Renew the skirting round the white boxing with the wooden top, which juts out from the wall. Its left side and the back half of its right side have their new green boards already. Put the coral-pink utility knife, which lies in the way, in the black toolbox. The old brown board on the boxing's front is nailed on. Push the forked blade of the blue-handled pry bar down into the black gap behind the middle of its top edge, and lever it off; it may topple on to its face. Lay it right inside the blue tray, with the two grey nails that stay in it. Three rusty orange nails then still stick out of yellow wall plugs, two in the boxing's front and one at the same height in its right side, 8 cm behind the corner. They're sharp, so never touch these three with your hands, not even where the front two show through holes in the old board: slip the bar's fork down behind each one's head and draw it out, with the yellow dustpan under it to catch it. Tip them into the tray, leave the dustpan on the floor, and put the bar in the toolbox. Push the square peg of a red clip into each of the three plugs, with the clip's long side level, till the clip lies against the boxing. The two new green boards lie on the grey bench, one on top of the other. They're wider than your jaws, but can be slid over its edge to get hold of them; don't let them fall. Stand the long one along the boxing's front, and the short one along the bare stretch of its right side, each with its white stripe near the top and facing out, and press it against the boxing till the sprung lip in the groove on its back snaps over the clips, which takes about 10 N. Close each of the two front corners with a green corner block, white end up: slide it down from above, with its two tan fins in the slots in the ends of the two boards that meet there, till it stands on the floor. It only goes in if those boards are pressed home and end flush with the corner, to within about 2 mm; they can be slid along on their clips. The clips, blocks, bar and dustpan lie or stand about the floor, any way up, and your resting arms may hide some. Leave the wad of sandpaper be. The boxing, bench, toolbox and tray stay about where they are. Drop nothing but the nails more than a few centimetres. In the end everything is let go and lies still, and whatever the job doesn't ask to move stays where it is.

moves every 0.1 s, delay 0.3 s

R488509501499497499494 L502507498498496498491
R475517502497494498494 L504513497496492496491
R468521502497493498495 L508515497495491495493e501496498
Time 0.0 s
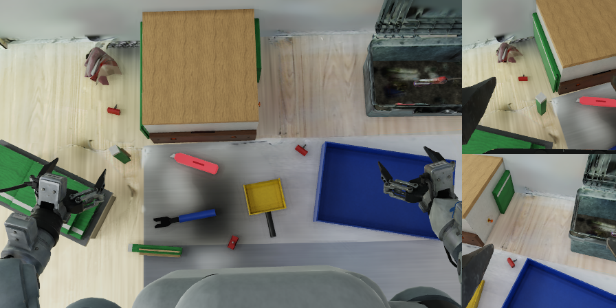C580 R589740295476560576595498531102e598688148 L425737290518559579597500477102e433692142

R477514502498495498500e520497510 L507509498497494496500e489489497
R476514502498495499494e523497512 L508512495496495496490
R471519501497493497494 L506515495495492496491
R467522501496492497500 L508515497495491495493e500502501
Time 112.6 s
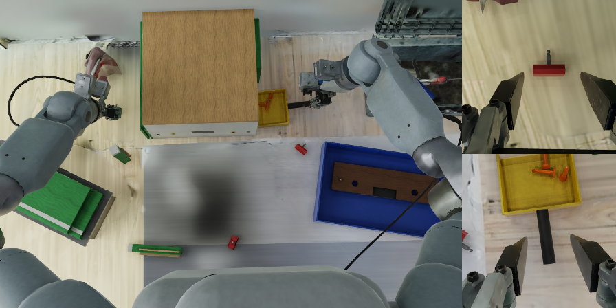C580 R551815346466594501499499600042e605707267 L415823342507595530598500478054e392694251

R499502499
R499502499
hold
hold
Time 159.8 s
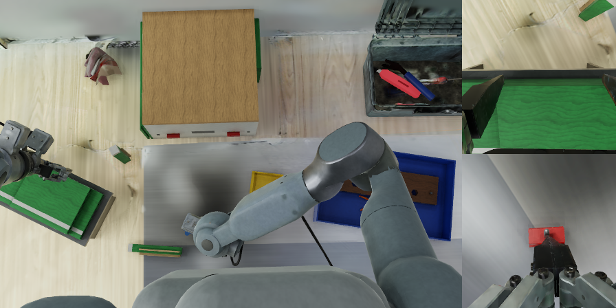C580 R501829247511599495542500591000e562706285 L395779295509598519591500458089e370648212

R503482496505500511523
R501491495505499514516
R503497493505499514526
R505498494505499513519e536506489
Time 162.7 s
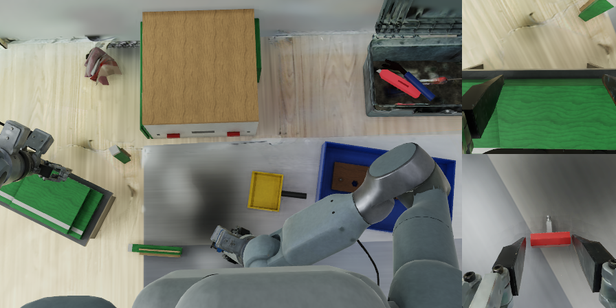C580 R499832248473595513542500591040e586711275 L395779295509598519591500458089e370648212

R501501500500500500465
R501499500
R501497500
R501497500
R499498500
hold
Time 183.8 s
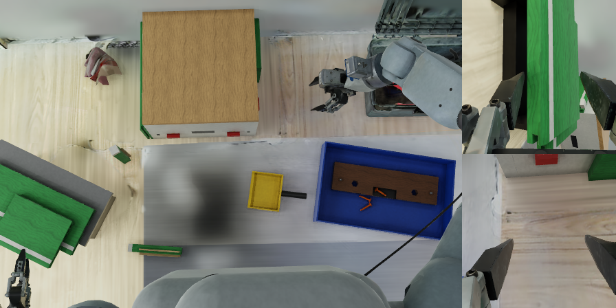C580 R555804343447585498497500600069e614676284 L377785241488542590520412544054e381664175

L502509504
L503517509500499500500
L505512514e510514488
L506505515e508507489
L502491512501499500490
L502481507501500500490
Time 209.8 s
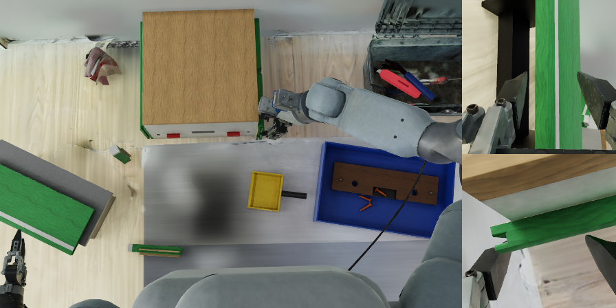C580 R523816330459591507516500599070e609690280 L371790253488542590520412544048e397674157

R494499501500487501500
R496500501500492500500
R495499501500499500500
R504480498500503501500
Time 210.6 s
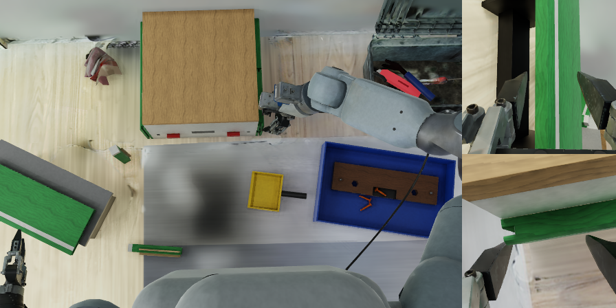C580 R525811331459591503510501600070e609687282 L371790253488542590520412544048e397674157

R507486507501495506500
R508497504500496503500
R509499504500497502500
R507499503500497502500
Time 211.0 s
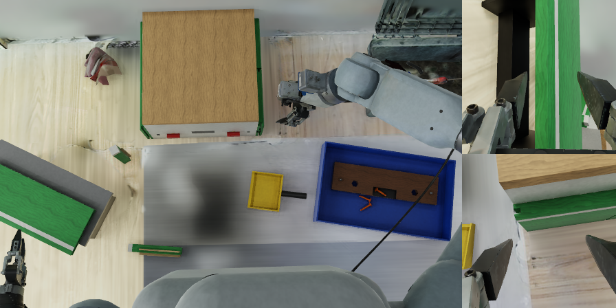C580 R531795333452588502504500600070e620679277 L371790253488542590520412544048e397674157

R507500503500498502500
R507499503500498502500
R507499502500498502500
R505499502
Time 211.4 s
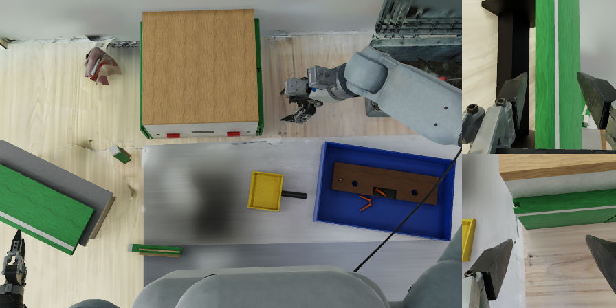C580 R534794334449586499499500600070e620678277 L371790253488542590520412544048e397674157

R503500501
hold
hold
hold
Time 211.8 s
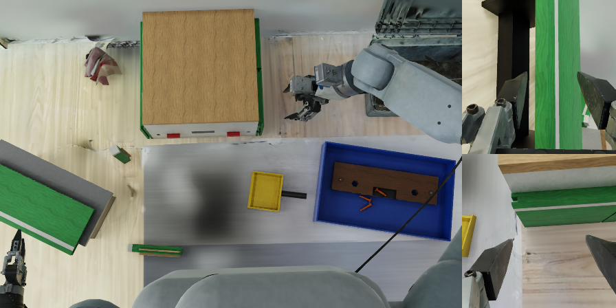C580 R536794335447585498497500600070e621678277 L371790253488542590520412544048e397674157

L505508510
L509516521
L510513522
L508507517
L506494509500500500496
L505483505
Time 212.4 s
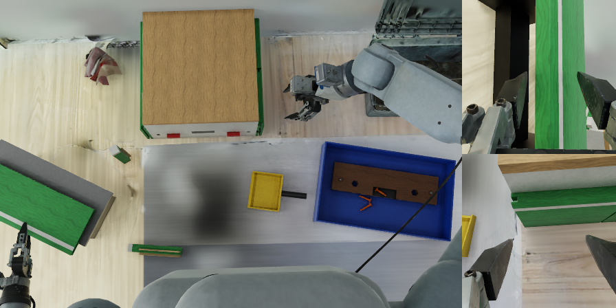C580 R536794335447585498497500600070e621678277 L373793258488542590520412543048e397678158

L501480502500500501489
L500480503500501501490
L501481504500501500485
L501482505500500500489
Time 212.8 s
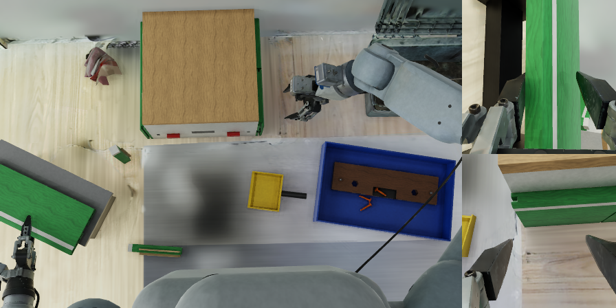C580 R536794335447585498497500600070e621678277 L375791261488542590520412544044e396677158

L501484505501500500485
L502486506501500500490
L501492504500500500474
L500496503500500500478
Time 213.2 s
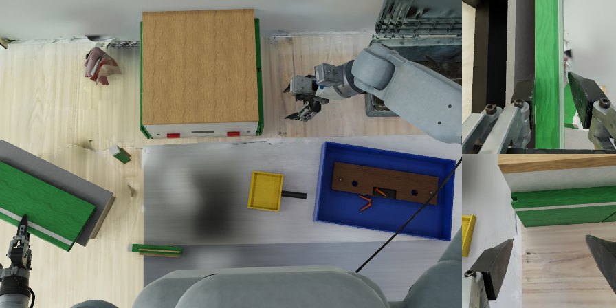C580 R536794335447585498497500600070e621678277 L376784262488543590520413544028e395670158

L499499500500500500482
L499500499500500500483
L499500499500500500483
L499498499
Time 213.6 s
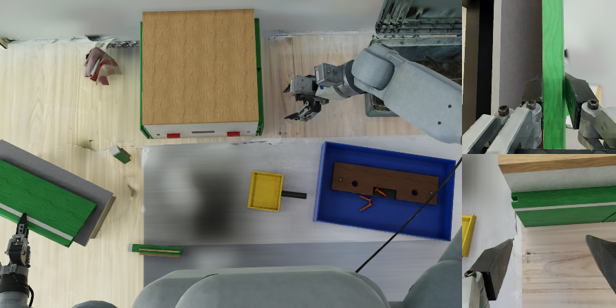C580 R536794335447585498497500600070e621678277 L377781264489542590520412544018e394668158

L499497499
L499497500
L499498501
L500498502
L500498502
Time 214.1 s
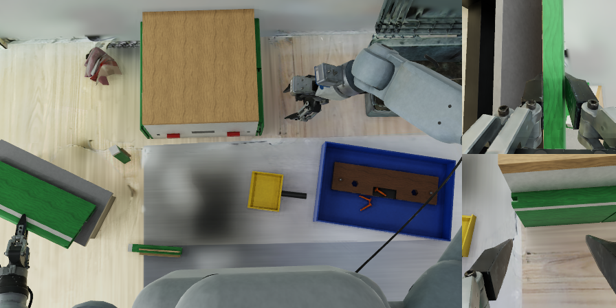C580 R536794335447585498497500600070e621678277 L376781263489543590520413544018e394667157

L500498502
L500498502
L500499502
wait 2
R496500492500505500500 L503485501501503502490
R492500484500511500500 L506470501501505504490
R487499478499511501500 L507466501501506504490
R482498474499514501505 L515473502501511506490
R481497472499517500505 L520478502502516509490
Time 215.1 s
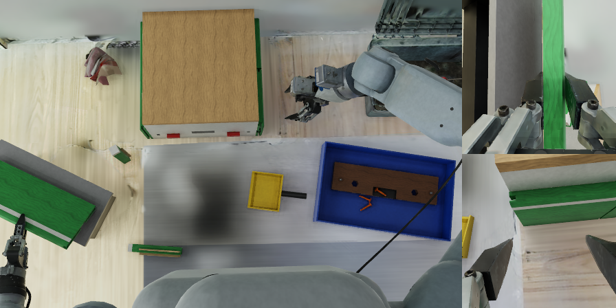C580 R536794334448585502503500600070e622678275 L377777263490542590522413543018e393664158

R478498466499517501507 L523484505502517510490
R476498468499518501505e508517477 L524488506502516510490
R476500468499518500506 L527492509502517510490
R473499471499517501500 L527495510502517510490
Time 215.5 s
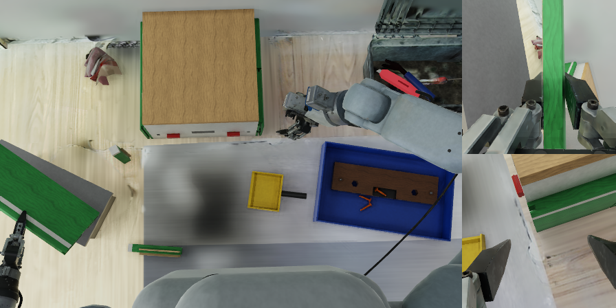C580 R532795325451586514527500596074e628681267 L384767265502539592539415535018e390655160

R471501473499517501506 L527497512502517510490
R470502475499518501500 L528498512502517510490
R468502476499518501506e482528497 L527499513502516510490
R468503478499518501500e477528501 L526499512502516510490
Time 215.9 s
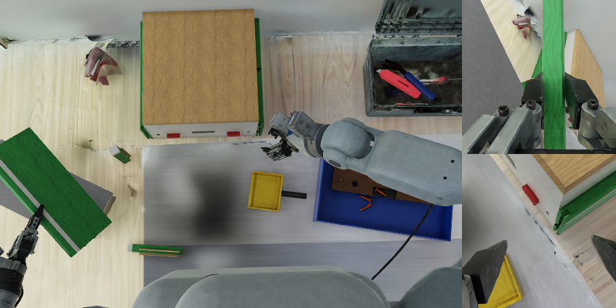C580 R524796315457587526553500585081e629689260 L395764269520538590558421521018e385652166

R468504479499517500506 L527499512502517510490
R469506478498517500500 L527500513502517510490
R468505482499518501505 L527500513503517510490
R469505482499519501500 L527499513503516510490e494500515
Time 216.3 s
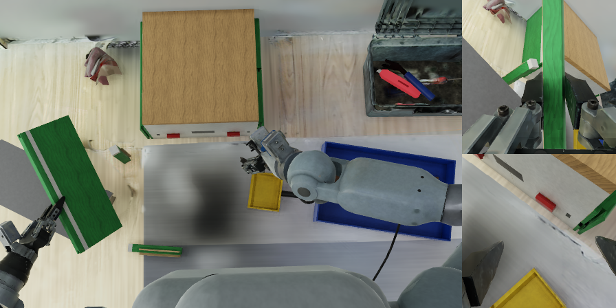C580 R514798307467587537575500567087e621701257 L407763274536540584572431502018e380650174

R471507482499519500500e457534490 L527499513502516510490e495500512
R471507482499519500500e454532488 L527498514503516510490
R472508482498519499500 L527497515503517510490
R472508482498519500500 L527498513502517509490
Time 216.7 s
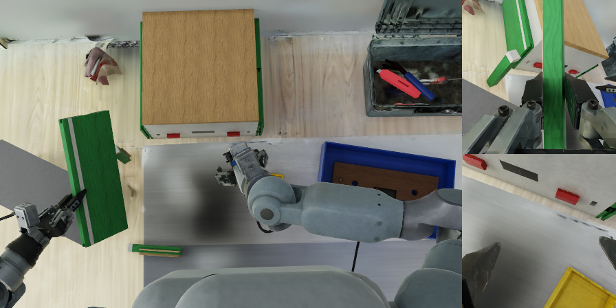C580 R502800300478587544590501543092e606716253 L418764278550545574580443481018e376649183

R472508484499519500500 L527498514503516509490
R473509483499519499500e447522471 L527499514503516510490e496504514
R484505489499511499500e467514477 L528499513502517510490e496505515
R496504493498503500500 L528496517503517509490
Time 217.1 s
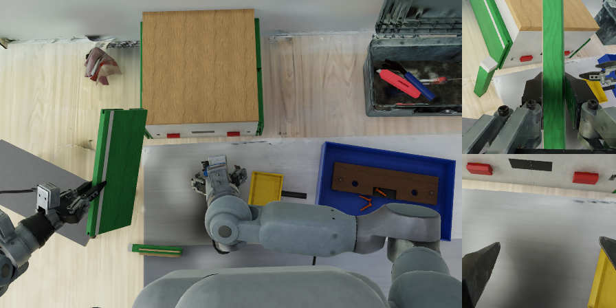C580 R491802294492588547599500517092e587727247 L429764284560550562580455459018e373649191

R504502501 L528495518504517509490
L527497516504516510490
L527498515503516510490
L529497515503517509490
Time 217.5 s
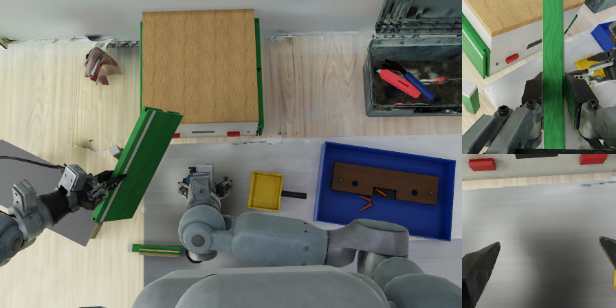C580 R485804290498588547600500504092e576732241 L441764288566558547572467439018e371650200

L528497516503517509490
Re498502492 L527497516503517510490
Re498503491 L527497516504517510490
R498500499 L528497516504517509490
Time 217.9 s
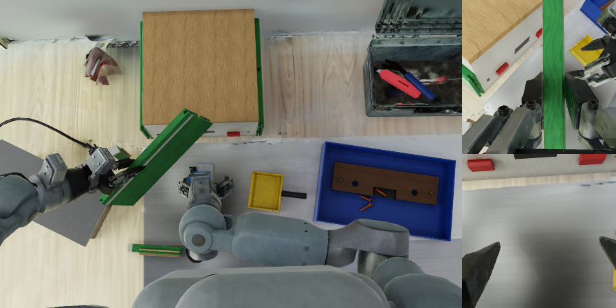C580 R485804290498588547600500504092e576732240 L452765293567567532559479422018e370649214

R498499501 L528498515503517510490
L527499515503517510490
L527498516504517509490
L525500516503517510490
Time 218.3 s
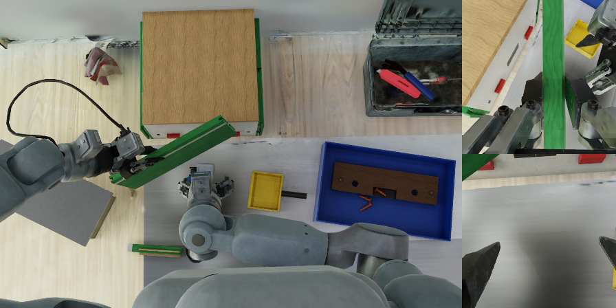C580 R485804290498588547600500504092e576733239 L463765298563576518539489409018e372647233

L526505518503516510490e531487558
Re498502491 L528509521504516510490e537489559
Re498502490 L515508514502510506490
R500501498 L507517510501503502490
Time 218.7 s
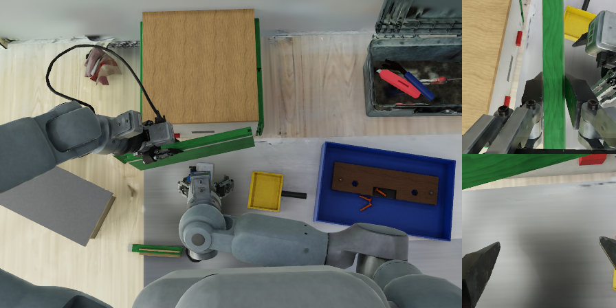C580 R485804290498588547600500504092e576733238 L475765303554584505516496401018e380643254

L504531509
L506537508501501501490
L503524507
L497524506
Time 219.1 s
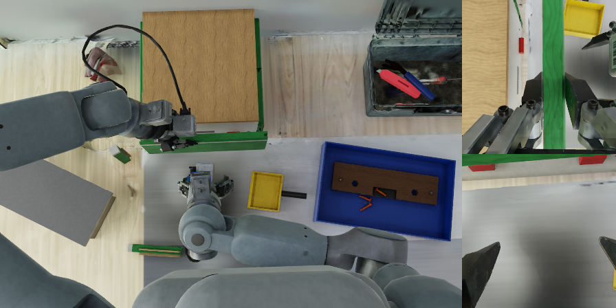C580 R485804290498588547600500504092e575733236 L482771307548588501504499400018e390643270

L494530505
Re498502492 L491536502e514514514
Re498502491 L491528502e514508513
L491524502
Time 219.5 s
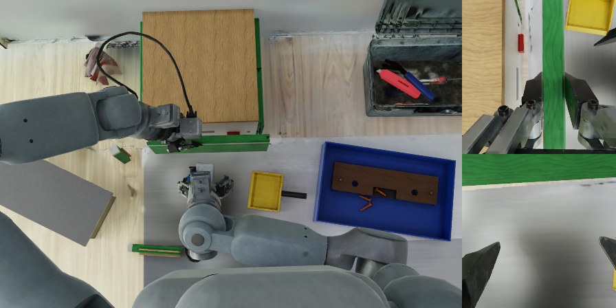C580 R485804290498588547600500504092e575734236 L483782309548588500502499400018e395649276

L492522503
L493520501
L494517502e511503509
L495514502e513500511
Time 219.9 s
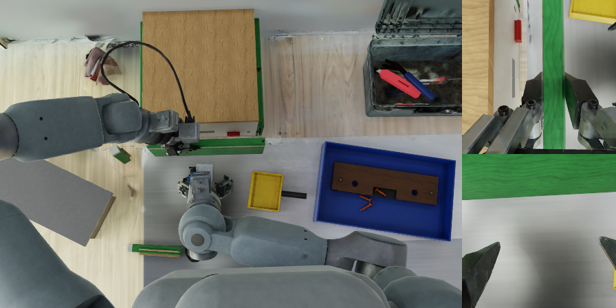C580 R485804290498588547600500504092e575734234 L481793309548588500503499400018e400653280

L494511503
L494508504
Re498502492 L495507503
Re498502491 L496507501e509499507
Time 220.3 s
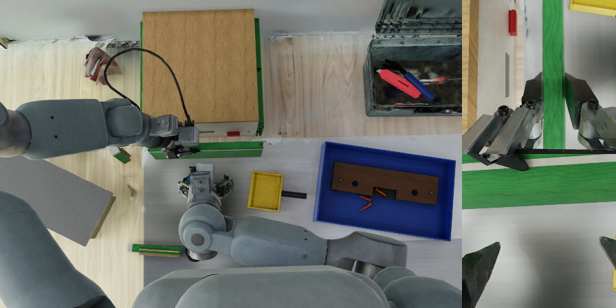C580 R485804290498588547600500504092e575734234 L480799308548588500502499400018e403656283

L496508502e512498509
L495507503
L495504504
L497502503
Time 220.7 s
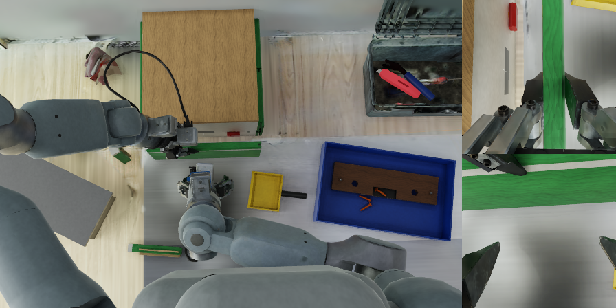C580 R485804290498588547600500504092e574734232 L480801308548588500503499400018e405656284

L498502502e504499503
L498501502
L497501503
L498500503
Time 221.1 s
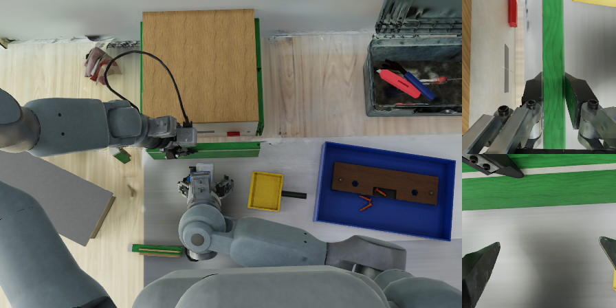C580 R485804290498588547600500504092e574734232 L479803309548588500503499400018e407656286

L499500502
hold
hold
hold
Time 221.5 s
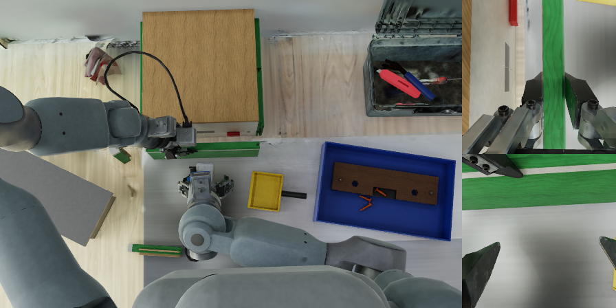C580 R485804290498588547600500504092e574734232 L479803309548588501503499400018e408656286

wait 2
L500503502
L499506503
L499508502
L500505499
L501504500e510499507
L501505501500499499490e512499508
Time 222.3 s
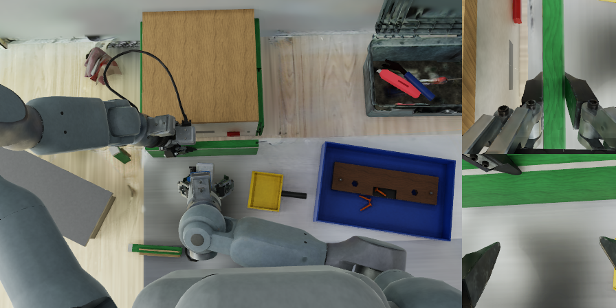C580 R485804290498588547600500504092e574734232 L478804310548588501503500400018e409657287

L498506502
L496506502
L499504500
L500502498
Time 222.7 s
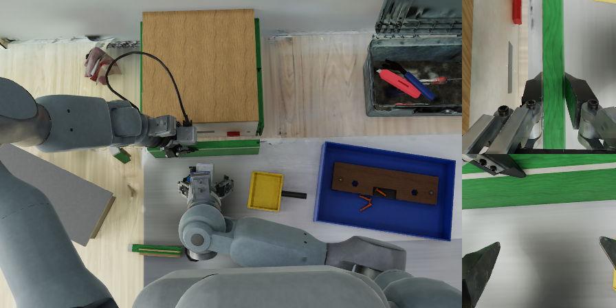C580 R485804290498588547600500504092e574734232 L479806311549587502504500400018e412657289

L500501498
L500501498
hold
hold
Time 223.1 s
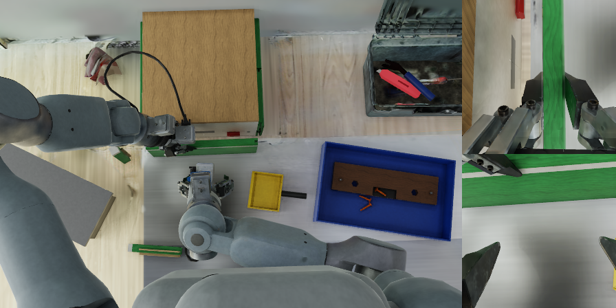C580 R485804290498588547600500504092e574734232 L478807312548588502504500400018e412658289

hold
L500500500500500499514
L501500500500500499513
L499500500500500500510
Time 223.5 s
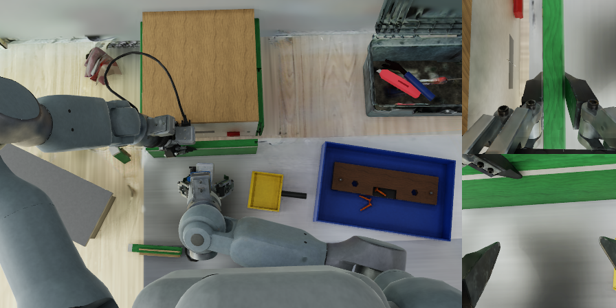C580 R485804290498588547600500504092e574734232 L478807311548588502504500400018e412658289

L498501499
L498501499
hold
hold
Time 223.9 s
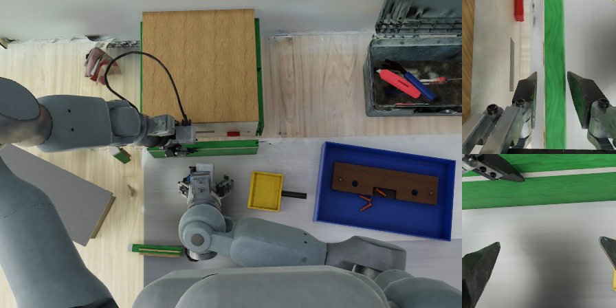C580 R485804290498588547600500504092e574734232 L478807311549587502504500400029e412658289

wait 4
R499513507 L500490500
R498526514502500500500 L500481500
R501532519503501499500 L501475501
R500533517 L495473496499499501500e495472498
R499533517502500499500 L488472492499497503500e492469495
R500533518503500499500 L485473491499496504500
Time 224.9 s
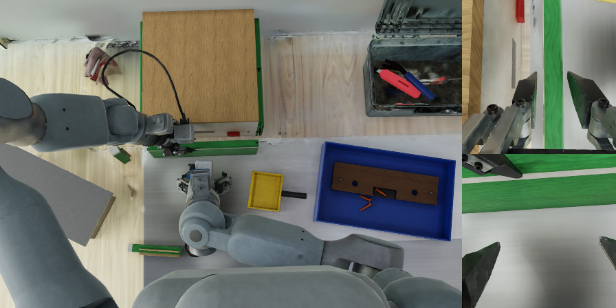C580 R484810294497587549600501504092e572734233 L478803311549587502504500400029e410654288

R501531516 L478482493499493504509
R501527515502500499500 L470491497499491505509
R501525516 L464496497498491507507
R502517509 L478496499498494504500
